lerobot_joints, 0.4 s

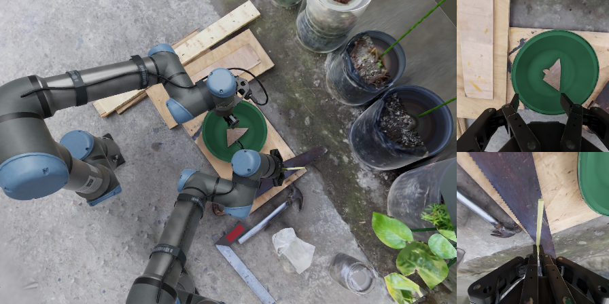R joints -47 -103 -118 -38 62 246, 572 -124 127, 45 -23 -86, 45 89 0, 5. L joints -92 -95 -111 -63 90 -11, 484 151 160, 0 1 -100, 15 -99 -1, 77. Camera 339 -129 1202, 9 15 -99, 86 -52 0
{"right_j1.pos": -47.4, "right_j2.pos": -102.9, "right_j3.pos": -117.7, "right_j4.pos": -38.1, "right_j5.pos": 61.9, "right_j6.pos": 245.8, "right_grip.pos": 6, "left_j1.pos": -92.0, "left_j2.pos": -95.3, "left_j3.pos": -111.3, "left_j4.pos": -63.5, "left_j5.pos": 90.5, "left_j6.pos": -11.4, "left_grip.pos": 88}

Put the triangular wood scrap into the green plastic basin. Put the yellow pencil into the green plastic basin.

{"right_j1.pos": -36.3, "right_j2.pos": -105.1, "right_j3.pos": -116.1, "right_j4.pos": -35.5, "right_j5.pos": 62.7, "right_j6.pos": 241.6, "right_grip.pos": 0, "left_j1.pos": -78.6, "left_j2.pos": -88.3, "left_j3.pos": -110.8, "left_j4.pos": -71.0, "left_j5.pos": 90.5, "left_j6.pos": 1.9, "left_grip.pos": 88}
